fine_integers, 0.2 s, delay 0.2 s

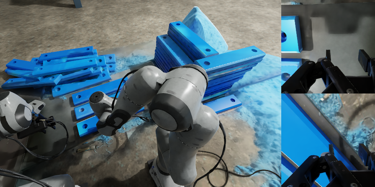R 334 0 91, 9 1 -100, -85 51 -7, 47. L 376 337 151, 1 -7 -100, -14 99 -7, 51. Camera -129 -79 944, 59 -19 -78, -30 -95 0
33448,-9,9082,-15080,26629,-531,4711,37583,33687,15090,-2207,31301,-1108,5123

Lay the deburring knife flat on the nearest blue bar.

30931,5547,8726,-17638,25477,-354,4671,37092,37209,16469,-2087,31355,-841,5168
